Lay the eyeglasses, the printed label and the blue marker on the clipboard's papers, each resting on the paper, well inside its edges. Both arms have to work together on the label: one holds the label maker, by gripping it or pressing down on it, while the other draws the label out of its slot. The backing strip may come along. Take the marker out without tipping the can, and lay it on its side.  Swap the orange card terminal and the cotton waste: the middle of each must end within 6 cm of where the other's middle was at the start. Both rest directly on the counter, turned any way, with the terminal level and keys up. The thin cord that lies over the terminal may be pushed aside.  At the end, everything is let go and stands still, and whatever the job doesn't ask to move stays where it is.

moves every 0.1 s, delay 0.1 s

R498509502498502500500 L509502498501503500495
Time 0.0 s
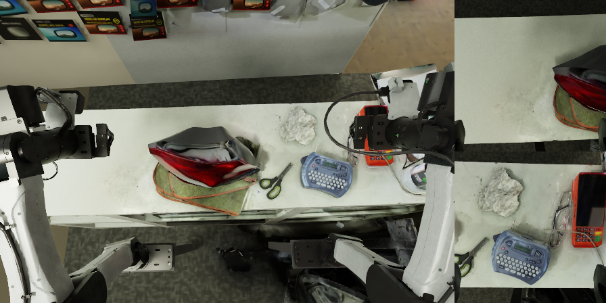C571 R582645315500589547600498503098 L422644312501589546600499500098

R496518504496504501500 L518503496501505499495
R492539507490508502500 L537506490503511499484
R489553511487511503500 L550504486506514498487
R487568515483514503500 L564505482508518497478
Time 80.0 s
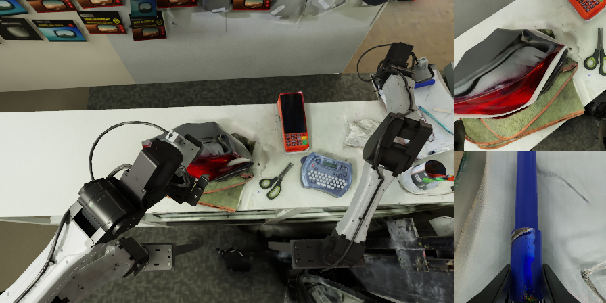C571 R654713379571568518524501403022 L478654296533580549583500444098

R498503499
R499503500
R499503500
R499502500
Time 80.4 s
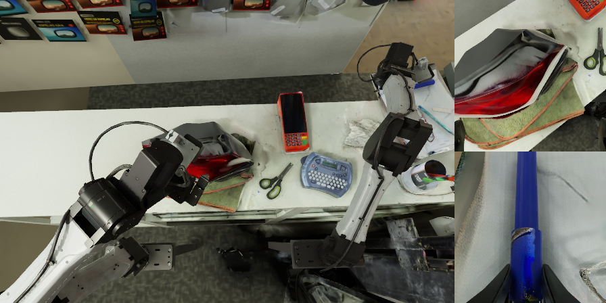C571 R654713379571568518524501403022 L478654296533580549583500444098

R499502500
R499502500
R499502500
R499502500
hold
hold
R499502500
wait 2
R499502500500500500514
R500502500500500500513
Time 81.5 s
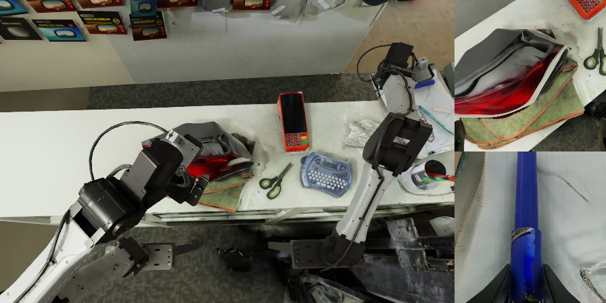C571 R653714379570569518525500403024 L478654296533580549583500444098

R501499500500501499509
R503495499
R504495499500502497500
R504495499500502498500
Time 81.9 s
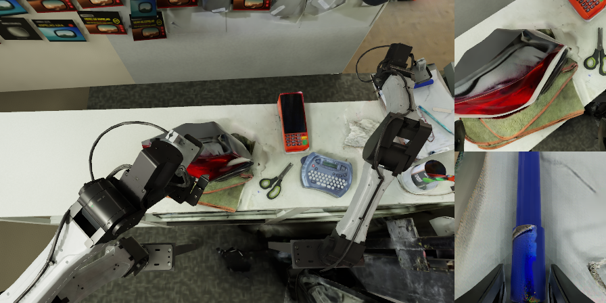C571 R652715379569570519526501403034 L478654296533580549583500444098

R501488498
R497480497
R495471497
R494462497501501498500
R490444496502501498500
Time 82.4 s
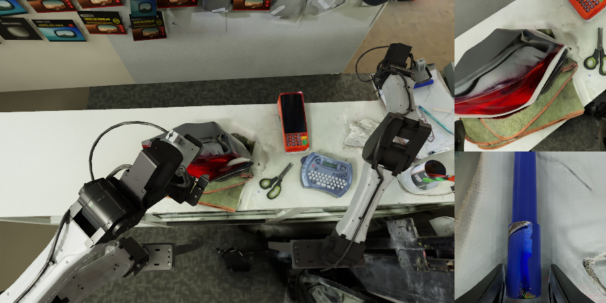C571 R651715378568571516525498403034 L478654296533580549583500444098

R488426496504501497500
R482409484507501496525
R478395475510500494525
R476389467512501493535
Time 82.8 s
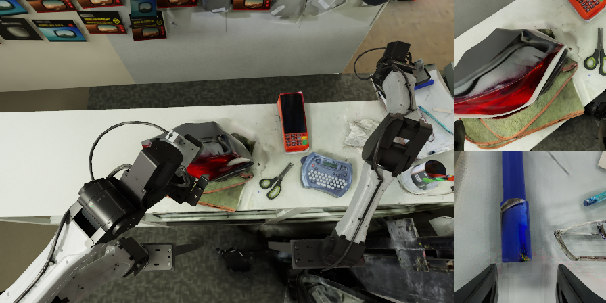C571 R644705368565575510526490404062 L478654296533580549583500444098

R477392467514501493522
R481410472513501493526
R484428473510502493514
R490444481509502494512
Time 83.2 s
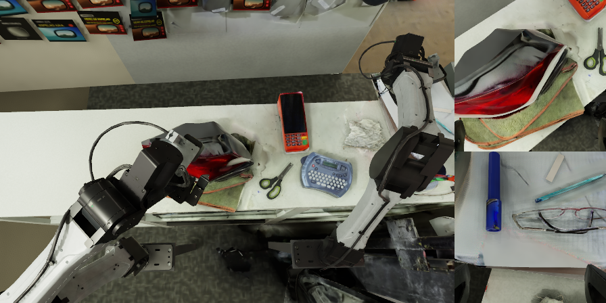C571 R638687359566574513526494404092 L478654296533580549583500444098

R494452487509502494505
R498456493509502493500
R501458497510502493500
R502458500510502492500
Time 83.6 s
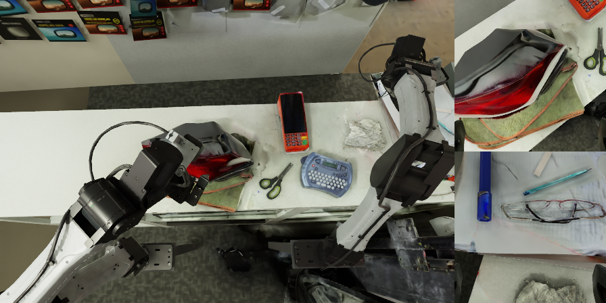C571 R635685355565575512526493404097 L478654296533580549583500444098

R502458501511501492500
R503457502511501492500
R503457502511501492500
R504458504511501492500
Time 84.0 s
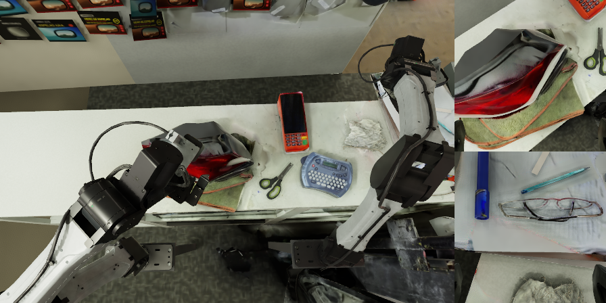C571 R635683355566574513525494403097 L478654296533580549583500444098

R503467503509501494500
R503481503506501496500
R502494502
R501502502
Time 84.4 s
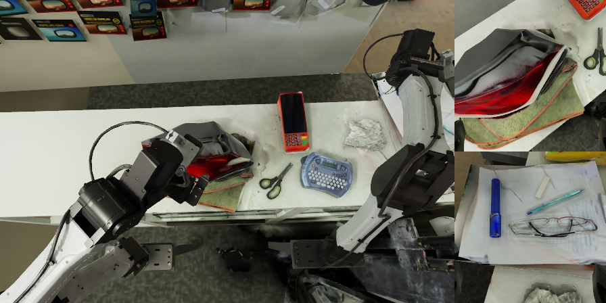C571 R636674356571568518524501403097 L478654296533580549583500444098

R500503501
R499504501
R499504500
R499504500
R499504500
R499503501
R499503500
R500503500
R500503500
R500503500
R500503500
R500503500
R500503500
R500503500
R500503500
R500503500
R500503500
R500503500
R500502500
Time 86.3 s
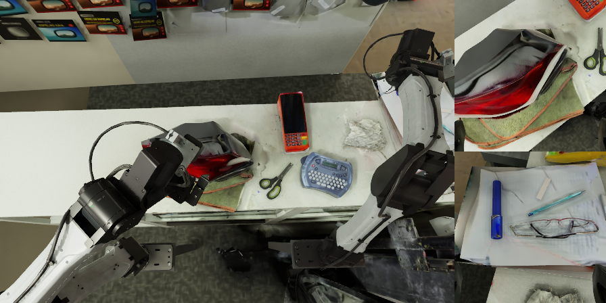C571 R636674356571568518524501403097 L478654296533580549583500444098

done
